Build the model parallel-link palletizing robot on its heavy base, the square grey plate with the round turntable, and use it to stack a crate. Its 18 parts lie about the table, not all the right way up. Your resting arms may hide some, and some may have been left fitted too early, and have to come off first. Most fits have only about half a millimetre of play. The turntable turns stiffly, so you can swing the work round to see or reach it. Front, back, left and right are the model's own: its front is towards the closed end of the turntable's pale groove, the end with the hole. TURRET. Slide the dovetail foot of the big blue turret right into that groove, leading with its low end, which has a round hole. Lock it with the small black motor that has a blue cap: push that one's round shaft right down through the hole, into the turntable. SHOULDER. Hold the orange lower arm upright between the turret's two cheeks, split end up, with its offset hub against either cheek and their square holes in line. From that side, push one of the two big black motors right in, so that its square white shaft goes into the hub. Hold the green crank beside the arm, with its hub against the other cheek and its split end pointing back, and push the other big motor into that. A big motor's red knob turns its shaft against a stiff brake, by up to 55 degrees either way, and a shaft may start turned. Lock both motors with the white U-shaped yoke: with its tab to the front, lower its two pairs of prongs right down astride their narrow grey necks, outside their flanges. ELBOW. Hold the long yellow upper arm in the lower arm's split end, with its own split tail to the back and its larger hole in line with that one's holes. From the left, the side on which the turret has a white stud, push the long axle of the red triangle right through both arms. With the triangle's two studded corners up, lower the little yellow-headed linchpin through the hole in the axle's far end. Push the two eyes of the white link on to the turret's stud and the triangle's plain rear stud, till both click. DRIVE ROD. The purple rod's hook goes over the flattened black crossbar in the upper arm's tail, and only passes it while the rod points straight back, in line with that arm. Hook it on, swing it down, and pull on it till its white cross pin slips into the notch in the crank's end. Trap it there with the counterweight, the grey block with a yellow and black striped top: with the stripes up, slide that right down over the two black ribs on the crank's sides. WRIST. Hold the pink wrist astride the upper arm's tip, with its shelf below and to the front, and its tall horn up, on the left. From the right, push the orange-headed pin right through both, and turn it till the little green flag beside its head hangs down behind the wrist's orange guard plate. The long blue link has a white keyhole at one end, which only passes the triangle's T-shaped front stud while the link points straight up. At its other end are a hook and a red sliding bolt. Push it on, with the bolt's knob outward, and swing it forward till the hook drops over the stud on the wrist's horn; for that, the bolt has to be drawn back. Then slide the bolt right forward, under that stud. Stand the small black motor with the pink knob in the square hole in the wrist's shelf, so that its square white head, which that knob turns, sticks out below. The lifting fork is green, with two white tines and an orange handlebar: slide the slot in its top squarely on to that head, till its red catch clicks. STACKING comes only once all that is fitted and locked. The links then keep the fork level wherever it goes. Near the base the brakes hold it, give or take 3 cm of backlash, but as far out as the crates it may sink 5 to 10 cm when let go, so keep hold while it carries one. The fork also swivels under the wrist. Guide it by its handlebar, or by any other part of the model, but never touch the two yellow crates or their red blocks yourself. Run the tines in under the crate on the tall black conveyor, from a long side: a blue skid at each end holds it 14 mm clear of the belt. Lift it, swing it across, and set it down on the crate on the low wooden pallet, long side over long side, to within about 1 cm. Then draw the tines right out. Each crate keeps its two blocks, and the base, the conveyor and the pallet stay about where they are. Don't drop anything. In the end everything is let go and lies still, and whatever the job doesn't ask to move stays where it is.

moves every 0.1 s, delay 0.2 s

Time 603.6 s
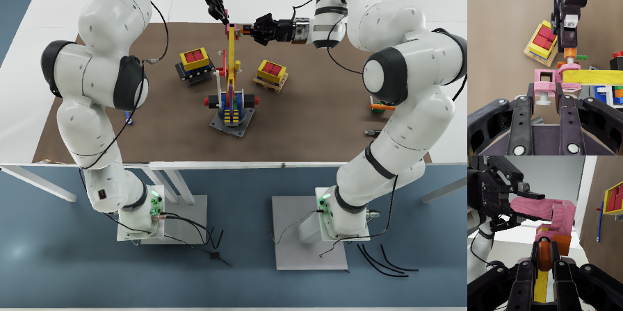C565 R504671453400496500496600509016e596612352 L490668461548588496500495400027e423613348

R492493503519496499490 L497500502
R493494502521493499490 L497501501
R494495502518492502490 L497501501
R494497502515492505490 L497502501
R495498502508494508490 L497502501
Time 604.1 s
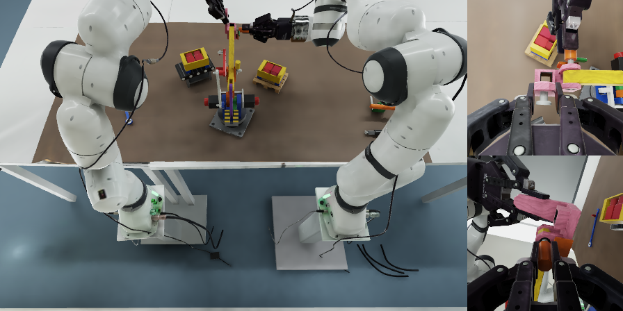C565 R504670454400498499498597524016e596612353 L490667462548588497501496400027e423613348

R496499501502495509490 L498502500
R497498501494499508490 L498502501
R498498501489501506490
R498496501485502502490
R499496501482503499490
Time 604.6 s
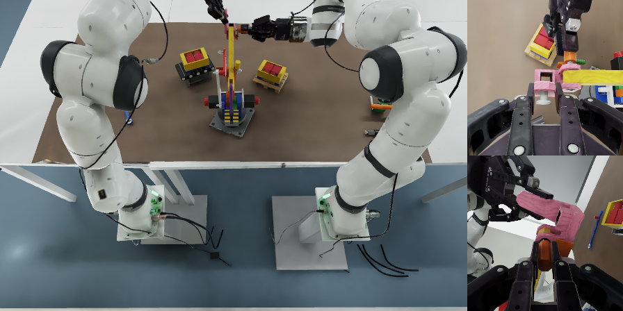C565 R502671454400494497494596528016e595613355 L490668462548588497501496400027e422613348

R499495501485501496490
R499494501488500494490
R499494501496497496490 L502500499
R499495501502494497490 L502500499
R499495501509496501490 L502500499
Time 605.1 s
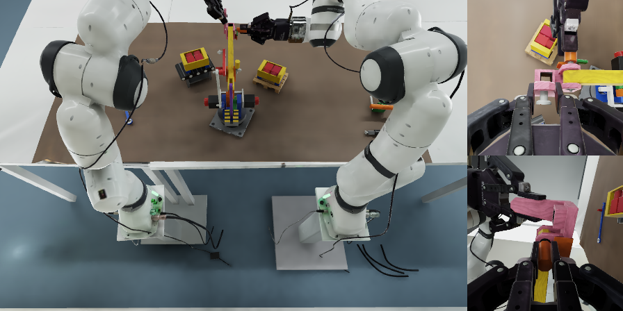C565 R502671454400496499496599509016e595613354 L489668462548588497502495400027e422613349

R499495500514498504490 L502500500
R499496501512498505490 L502500500
R499496501509498504490
R499496501505498504490
R499496501503498504490
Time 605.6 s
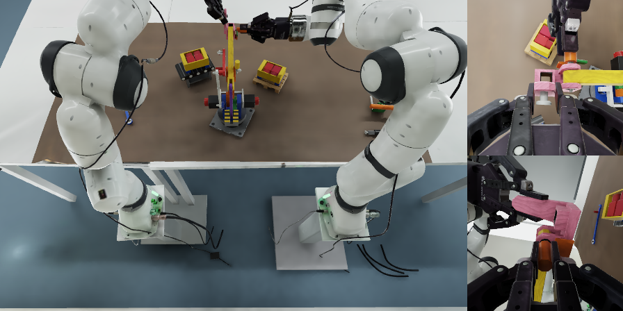C565 R502671454400498498497598517016e595613354 L489668462548588496501495400027e422613349

R500496501503498504490
R500496502503498504490
R500496502502498504490
R500496502501499503490
R499497503 L499501502
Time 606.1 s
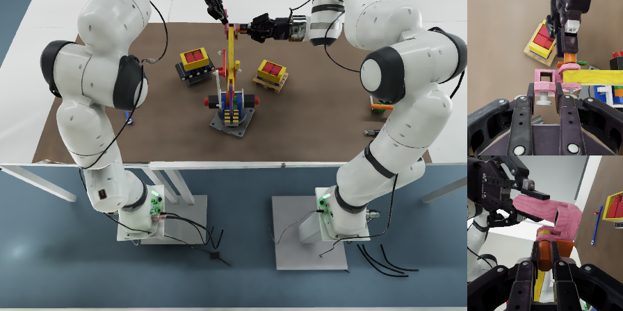C565 R502671454400496497496598520016e595613354 L490668462548588496501495400027e422613349

R499496503 L499501502
R499496503 L499501502
R500497502
R500497502
R500498502 L500502501
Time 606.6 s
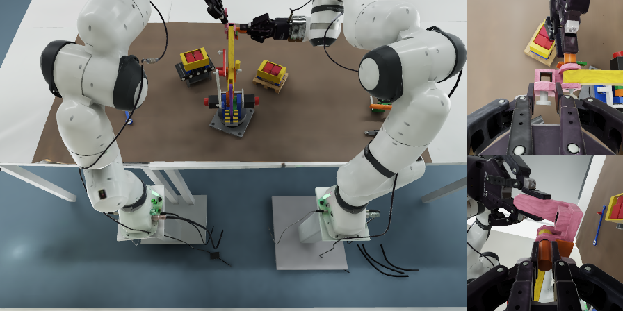C565 R501670454400495496494598521016e595614356 L489667462548588496501495400027e422613349

R500498501 L500502501
R500498501 L500502500
R500498501 L500502500
R500498501 L500502500
R500498501 L500502500
R500498501 L500502500
R499499501494500500490 L500502500
R498500501488500500490 L500502500
R497501501485499500490 L500503500
R496502501484499500490 L500502500
R495501500496500500490
R494499500507500500490
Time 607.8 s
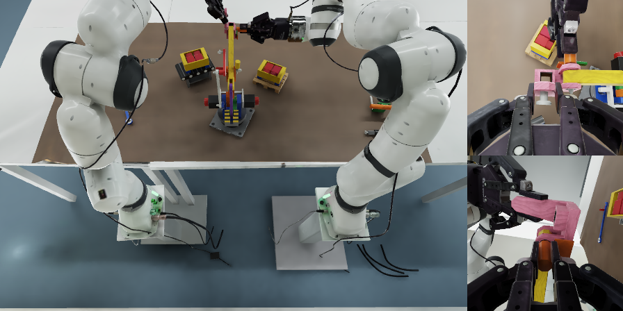C565 R501671454400494496494599511016e595614356 L490667462548588497501496400027e422613349

R494498500516500500490
R494498499521501500490
R494498499516500500490
R494498499510500500490
R495498499505500500490
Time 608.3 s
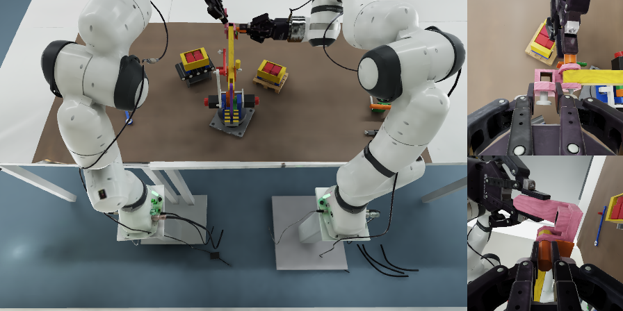C565 R501671454400494496493597521016e595614356 L489668462548588497501495400027e423613349

R495498499
R495499499
R495499499
R495499499
R495499499
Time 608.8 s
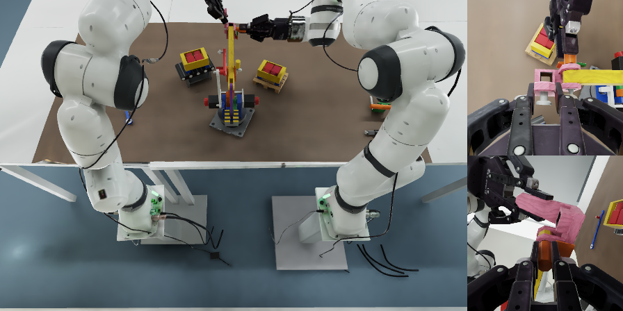C565 R501671455400494496493596527016e594614356 L489668462548588497501495400027e423613349

R496499499 L501500498
R497499499 L502500498
R498499498 L502501498
R498499498 L502501498
R498499498 L502501498
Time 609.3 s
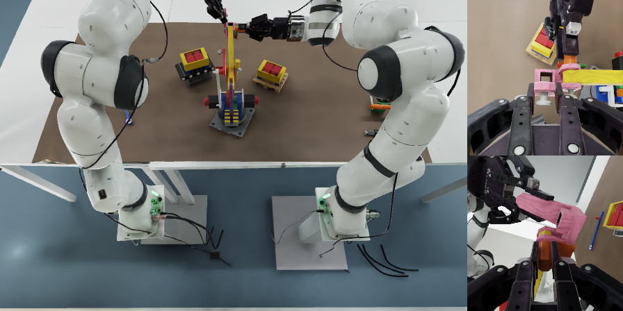C565 R500670455400494497494596528016e594614356 L489668463548588497502496400027e423613349

R498499498507500500490 L502501498
R498499498515500500490 L502501498
R499499498520500500490 L503501497
R499499497523500501490 L503501497
R499499497524500500490 L503501497
R499499497524500500490 L503501497
R499499497524500500490 L504501497
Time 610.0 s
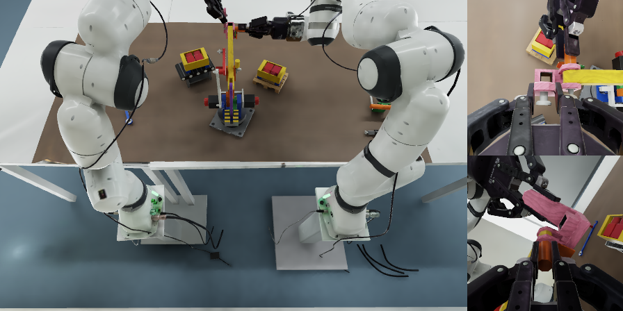C565 R500670455400495496494588547016e594614356 L489667463548588497502496400027e423613349

R499499497524500500490 L504501497
R500499497524500500490 L504501497
R500499496525500500490 L504501496
R500499496525500500490 L504501496
R501499496525500500490 L504501496
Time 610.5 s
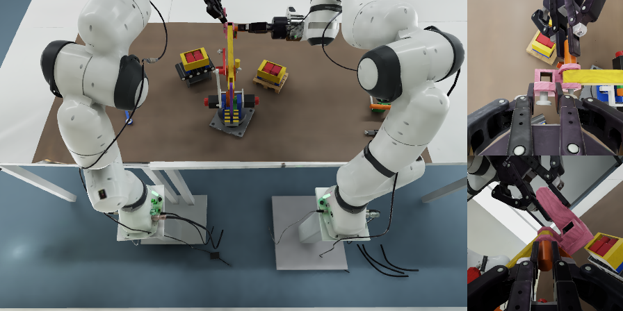C565 R500670455400495496494569572016e594614356 L488668463548588497502496400027e423613349

R501499496525500500490 L505501496
R502499496525500499490 L505500496
R502499495524501499490 L505500496
R503499495524501499490 L505500496
R503500495524501499490 L506500496
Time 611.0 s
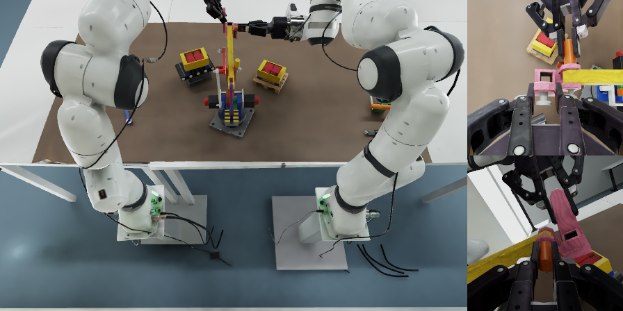C565 R500670455400495496494542590016e594614356 L488668463548588497502496400027e423613349

R504500495525501499490 L506500495
R504500495525501499490 L506500495
R504500494525501499490 L506500495
R504500495517501498490 L506499495
R505500495510501498490 L506499495
